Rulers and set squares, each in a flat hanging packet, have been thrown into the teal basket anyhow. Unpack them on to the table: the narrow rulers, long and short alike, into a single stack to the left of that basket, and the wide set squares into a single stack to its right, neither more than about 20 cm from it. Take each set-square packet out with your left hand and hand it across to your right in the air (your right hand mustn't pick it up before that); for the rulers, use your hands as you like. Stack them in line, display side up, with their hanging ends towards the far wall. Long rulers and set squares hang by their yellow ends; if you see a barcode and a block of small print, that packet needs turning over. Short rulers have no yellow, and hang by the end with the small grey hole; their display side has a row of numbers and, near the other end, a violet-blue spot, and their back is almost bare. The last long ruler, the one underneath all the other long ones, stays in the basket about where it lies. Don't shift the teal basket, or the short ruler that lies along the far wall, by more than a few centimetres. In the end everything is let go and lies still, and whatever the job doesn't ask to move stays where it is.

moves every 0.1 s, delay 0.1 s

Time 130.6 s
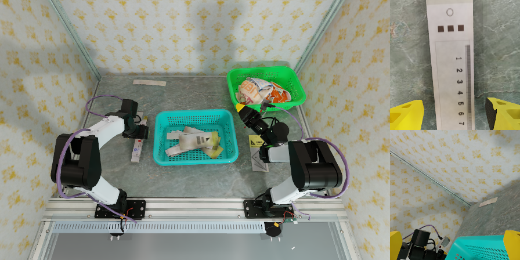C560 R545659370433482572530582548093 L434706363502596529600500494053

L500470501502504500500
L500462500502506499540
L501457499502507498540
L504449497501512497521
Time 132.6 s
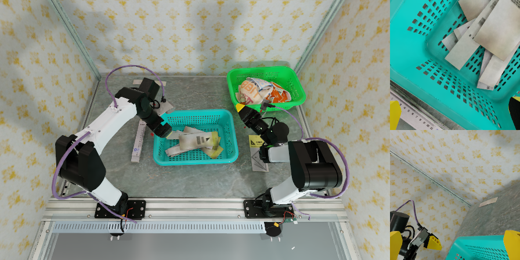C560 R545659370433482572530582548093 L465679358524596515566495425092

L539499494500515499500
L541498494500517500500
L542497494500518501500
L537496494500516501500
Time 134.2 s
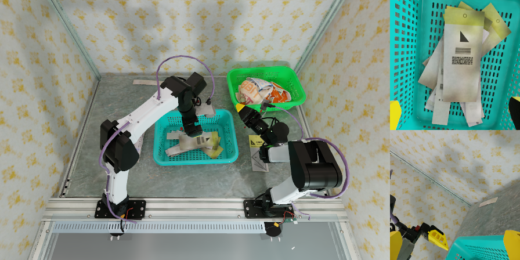C560 R545659370433482572530582548093 L502673357525597506520501402092

L508498489498506503500
L509498491498506503500
L508499491498505503500
L505501491498504502500
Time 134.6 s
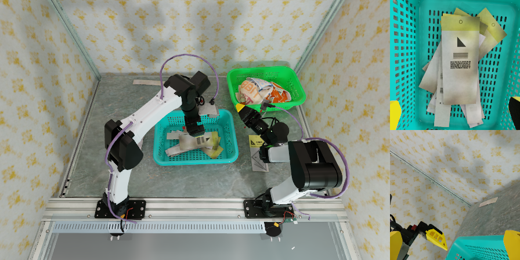C560 R545659370433482572530582548093 L505672357525597505516501401092

L502502491498503502500
L501502491498502502500
L501502491498502502500
L501502491498501502500
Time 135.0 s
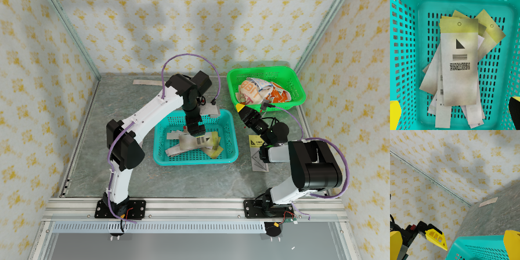C560 R545659370433482572530582548093 L505672357524597505515501401092

L501502493
L500502495
L499501498
hold
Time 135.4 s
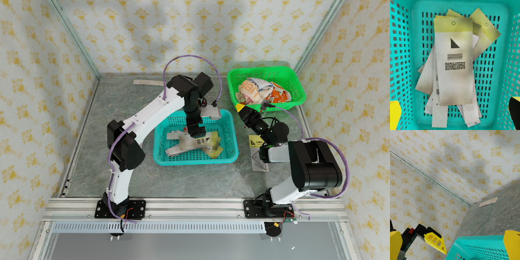C560 R545659370433482572530582548093 L506672355523597503513500401092

hold
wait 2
L499516500501500501496
L497531500503500501500
L497534501504500501500
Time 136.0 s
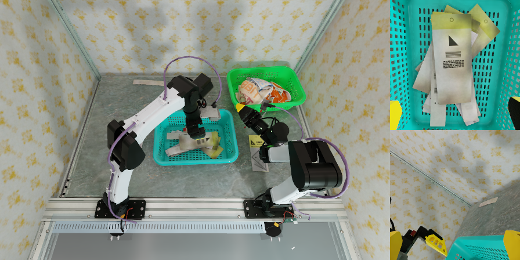C560 R545659370433482572530582548093 L504676353520598500513498401090

L502526506510500496500
L507516512514500492500
L506518511515500492500
L508507513514500492500
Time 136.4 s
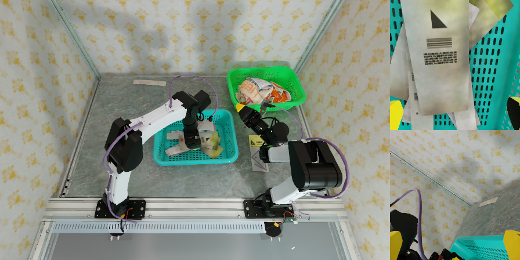C560 R545659370433482572530582548093 L500692350513599498513497401089

L510507514513500492500
L512504515512500492500
L510506512511500492500
L509500511510500493500
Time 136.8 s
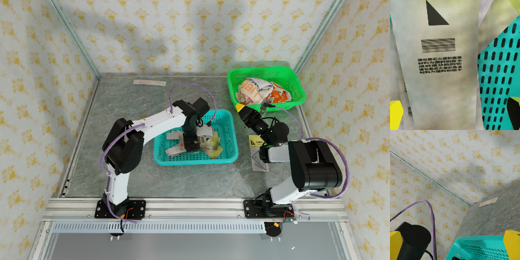C560 R545659370433482572530582548093 L500701351513599503513501401089

L509498511509500493500
L510496512508500493500
L510497511508500494500
L508497510507500494500
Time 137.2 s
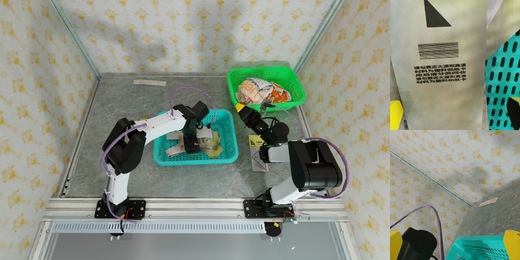C560 R545659370433482572530582548093 L500704351515599506512504401089

L507498509506500495500
L507500508505500495500
L507500508505500496500
L506502508505500496500
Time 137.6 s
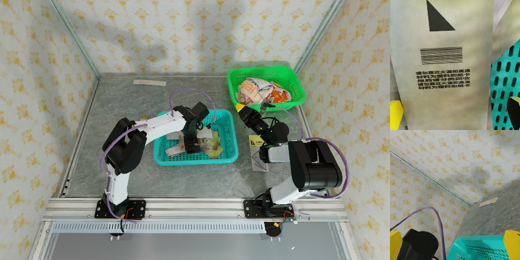C560 R545659370433482572530582548093 L501706352516598508512506401089

L505503507504500496500
L505503506504500497500
L505501506504500497500
L505500507504500497500
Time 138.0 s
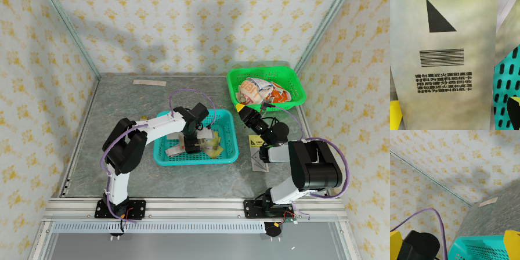C560 R545659370433482572530582548093 L501707352516598508513506401089

L505500506503500497500
L505500505503500497500
L504500505503500497500
L504500504503500497500
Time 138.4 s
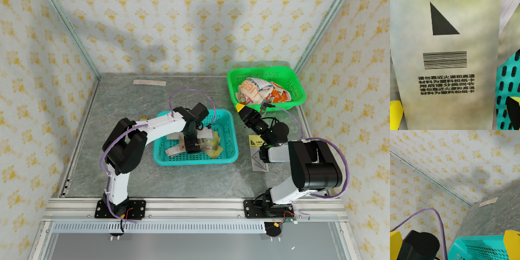C560 R545659370433482572530582548093 L501707353517598510513507401089

L503498504
L503497503
L502496502
L500497501
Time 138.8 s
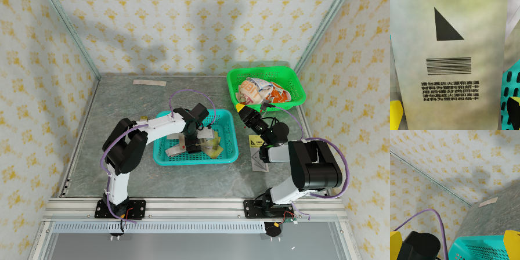C560 R545659370433482572530582548093 L502708354519598511513509401089

L499497500
L499497500
L499497500
L499497500
L499497500
L499497500
L499497500
L499497500
L499497500
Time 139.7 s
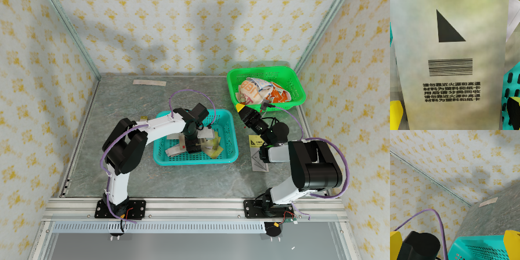C560 R545659370433482572530582549093 L502707354519597512513509401089

hold
hold
hold
hold
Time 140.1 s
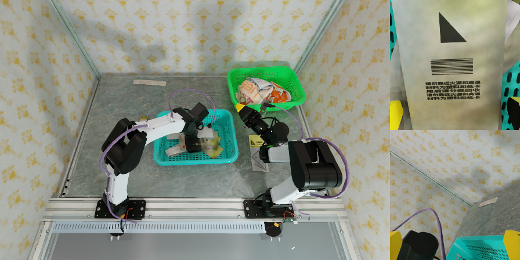C560 R545659370433482572530582549093 L502707354520597512513510401089

L499500499
L499499499
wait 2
L500498499499500500479
L501498500500500500479
L501498500500500500489
L501498500500500500495
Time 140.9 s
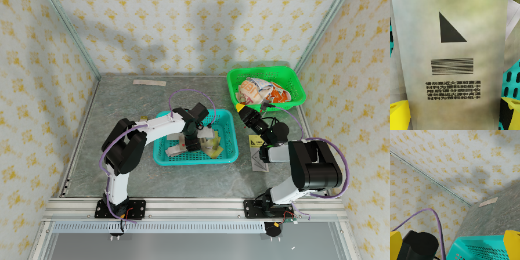C560 R545659370433482572530582549093 L502707354520597512513510401074

L501498500500500500495
L501498501500500500495
R491498495499497501500 L501498501500500500505
R482495491499494502500 L501498501
R471492484498490504500 L501498501
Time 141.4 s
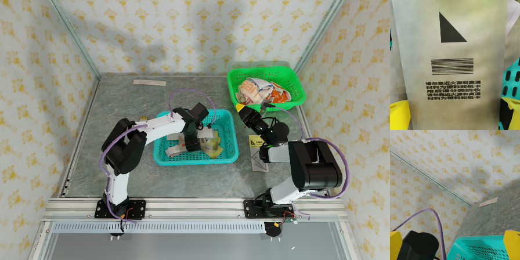C560 R545659370433482572530582549093 L502707354519597512513509401074

R462491479497487505500 L502499502
R469495482496489504500 L502499502
R472504479495490503500 L502496502500499497500
R472513475494490502500 L501494501499499496500
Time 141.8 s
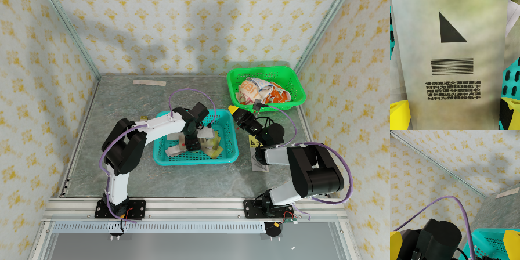C560 R535655364425478563520582553093 L502706354519597512513509401074

R474516476494491501500 L501494500498499495500
R475510484495492500500 L502487498495499488500
R476506493496494500500 L502482497492498482500
R482504497497496500500 L499480496489499477500
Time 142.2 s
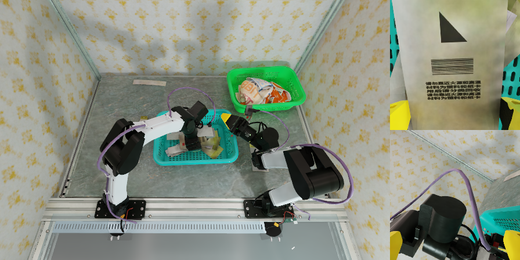C560 R527658357419481556515585550093 L503703354524596511514508401074

R488504501497498500500 L498483492487501475500
R495504506 L499486490487503473500
R496504506 L501486489487505472500
R496504506 L499481488488505470500
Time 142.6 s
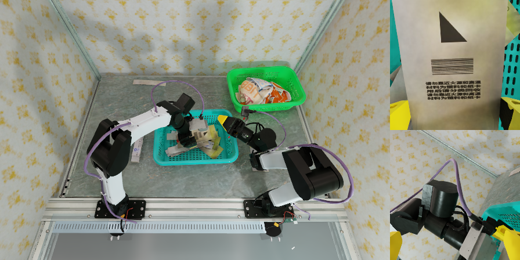C560 R524658356417481553513585551093 L499697354543590502518493402074

R496504506 L497476488489505469500
R496505505 L492472487490505469500
R498506504497500499500 L490469486491505469500
R499505502 L487468485490504469500
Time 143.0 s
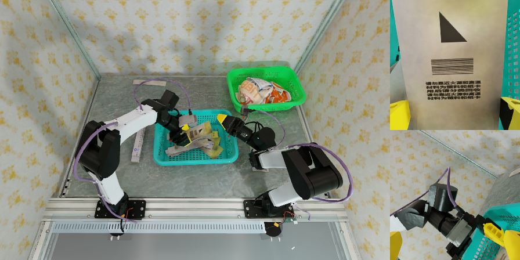C560 R524658357418481553513586550093 L494690352563577493516478404074

R500502501 L485467482489504470500
L486465482486503471500
L486464481484502471500
L496466483481500473500
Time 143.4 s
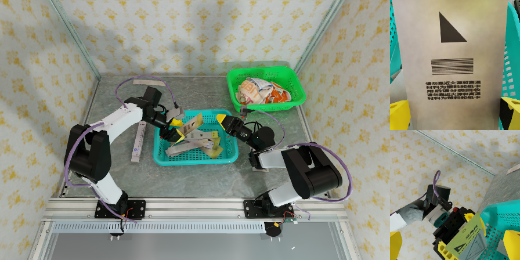C560 R523659357418483554514587548093 L488680352580559489510469406074

L505466488479498474500
L519470494476496477500
L528474501474494480500
L534480508474493481500
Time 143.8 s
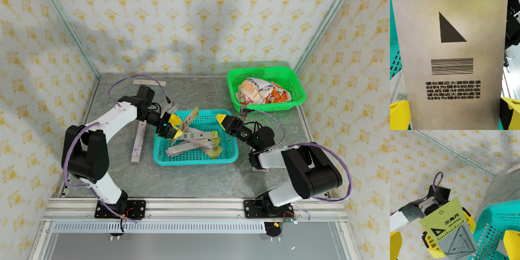C560 R523659357418483554514587548093 L489671351590540486508451413073

L539484510475494482500
L530486507482497485500
L527485509484498486500
L525487509485498486500
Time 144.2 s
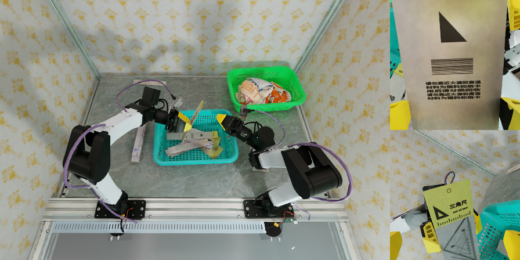C560 R523659357418483554514587548093 L498668355596526488509432427073

L524493506485499487500
L522497504486502488500
L518498504487503488500
L515500502489504489500
